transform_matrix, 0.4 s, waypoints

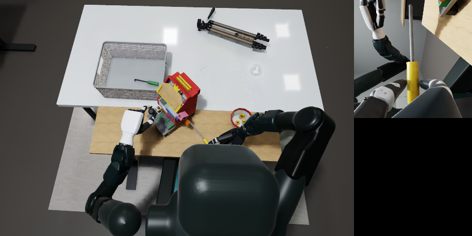R 306 -67 168, -21 96 -18, 9 -17 -98, 17, tips -31 63 213, -23 97 206, -28 67 143, -46 80 131, -69 90 130. L 430 177 252, 70 -66 -26, 64 42 64, 25, tips 7 70 218, 2 116 214, 16 73 152, 34 84 140, 58 94 142. Camera 22 49 1137, 39 3 -92, 3 -100 -1
right matrix: 0.973 0.092 -0.211 0.306 0.223 -0.167 0.960 -0.067 0.053 -0.982 -0.184 0.168; gripper: 0.017; thumb: -0.031 0.063 0.213; index: -0.023 0.097 0.206; middle: -0.028 0.067 0.143; ring: -0.046 0.080 0.131; little: -0.069 0.090 0.130
left matrix: 0.313 0.640 0.702 0.430 0.617 0.425 -0.662 0.177 -0.722 0.640 -0.262 0.252; gripper: 0.025; thumb: 0.007 0.070 0.218; index: 0.002 0.116 0.214; middle: 0.016 0.073 0.152; ring: 0.034 0.084 0.140; little: 0.058 0.094 0.142

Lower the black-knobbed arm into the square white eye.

right matrix: 0.970 0.082 -0.228 0.300 0.239 -0.162 0.958 -0.068 0.042 -0.983 -0.176 0.169; gripper: 0.000
left matrix: 0.201 0.738 0.644 0.483 0.664 0.381 -0.644 0.180 -0.720 0.557 -0.413 0.250; gripper: 0.000
